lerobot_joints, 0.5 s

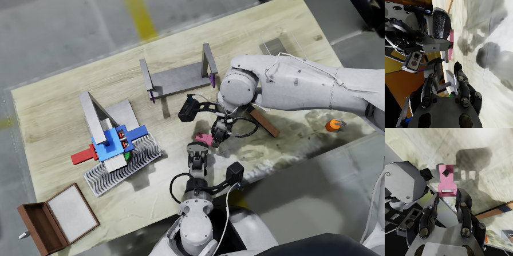R joints 5 -47 -25 -87 20 -8 65, 363 -159 82, -26 31 -92, 64 -65 -40, 40. L joints 79 -81 -27 -99 156 -17 -42, 360 -95 89, 82 -40 -41, -40 12 -91, 27. Camera 219 -15 908, 24 -11 -96, -40 -91 0
{"right_j1.pos": 5.2, "right_j2.pos": -47.5, "right_j3.pos": -24.6, "right_j4.pos": -87.0, "right_j5.pos": 19.6, "right_j6.pos": -7.5, "right_j7.pos": 64.7, "right_grip.pos": 33, "left_j1.pos": 79.2, "left_j2.pos": -81.3, "left_j3.pos": -26.7, "left_j4.pos": -99.4, "left_j5.pos": 155.5, "left_j6.pos": -17.4, "left_j7.pos": -41.8, "left_grip.pos": 23}

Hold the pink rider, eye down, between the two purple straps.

{"right_j1.pos": 5.4, "right_j2.pos": -47.7, "right_j3.pos": -24.7, "right_j4.pos": -87.0, "right_j5.pos": 19.1, "right_j6.pos": -7.7, "right_j7.pos": 65.2, "right_grip.pos": 0, "left_j1.pos": 77.2, "left_j2.pos": -82.2, "left_j3.pos": -25.2, "left_j4.pos": -97.6, "left_j5.pos": 155.5, "left_j6.pos": -19.4, "left_j7.pos": -43.2, "left_grip.pos": 23}
